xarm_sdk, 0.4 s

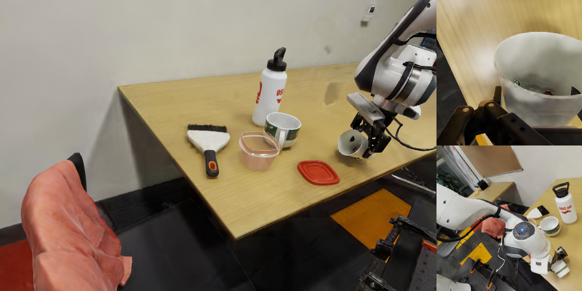R 389 -426 52, 12 -1 -99, 80 -59 11, 75. Camera 261 540 534, 49 -68 -54, -75 -64 12
arm.set_servo_cartesian([388.5, -426.0, 51.6, 173.9, -3.4, 54.1])
arm.set_gripper_position(733)

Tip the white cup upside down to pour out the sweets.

arm.set_servo_cartesian([372.3, -402.7, 35.7, 178.8, 11.8, 60.7])
arm.set_gripper_position(345)
